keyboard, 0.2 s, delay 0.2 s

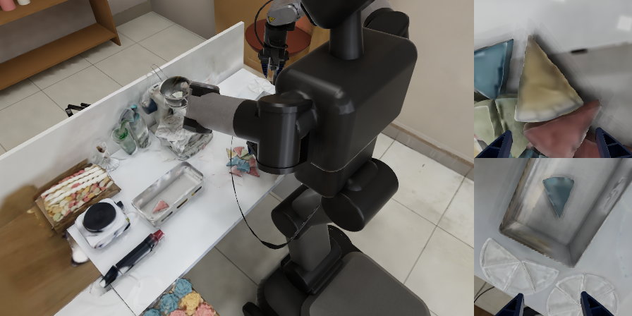R 149 846 1156, 0 100 0, -100 0 8, 39. L 70 973 789, -15 97 21, 57 25 -78, 56. Camera 1011, 0 77 63, 100 0 0

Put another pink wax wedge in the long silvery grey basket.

R> x1 L> d1 f1 s1 x5
